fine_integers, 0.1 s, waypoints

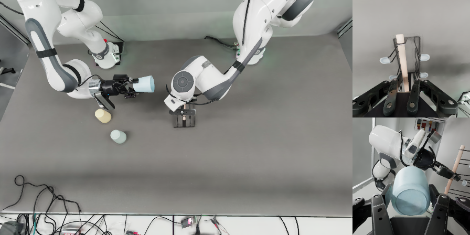R 420 -159 325, 1 100 9, 18 9 -98, 63. L 420 40 167, -29 1 -96, -3 -100 0, 34. Camera 802 33 940, -34 -4 -94, 0 100 -4
42038,-15940,32500,-14734,-1269,-1494,6339,41963,3998,16662,-31041,462,4535,3388

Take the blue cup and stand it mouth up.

41971,-15966,32525,-14800,-1309,-1402,2307,42963,3999,21662,-31030,419,4471,3427
